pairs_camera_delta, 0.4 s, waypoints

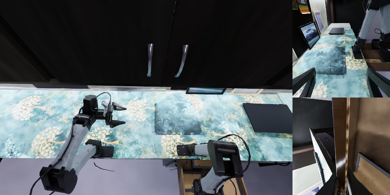R 434 509 757, 88 26 41, -48 47 74, 11. L -125 98 715, 99 6 12, 2 84 -54, 79. Camera 1112, 2 -53 -85

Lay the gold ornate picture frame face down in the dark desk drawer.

R: position x=+15 y=+75 z=+58 rotation rx=-1.8 ry=+5.1 rz=-3.2 grip=-11 | L: position x=+0 y=+0 z=+0 rotation rx=+0.0 ry=+0.0 rz=+0.1 grip=+1
